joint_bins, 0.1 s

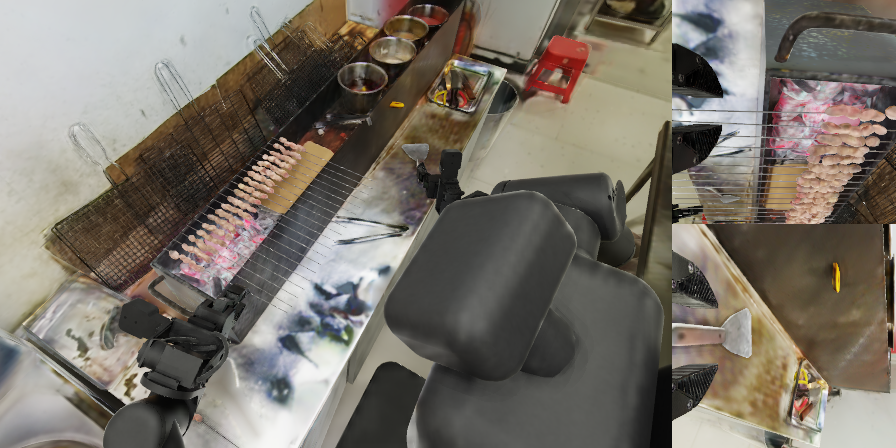R joints 32 -30 -15 -90 -55 -12 -39, 263 -688 118, 46 -80 -39, -86 -50 0, 50. L joints -29 33 -30 -104 137 45 61, 433 5 285, 23 -68 -69, 3 -70 71, 24. Camera 102 188 1025, 28 -49 -82, -87 -50 0

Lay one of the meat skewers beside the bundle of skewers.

128 128 128 128 128 128 128 121 127 122 124 135 120 129 123 61
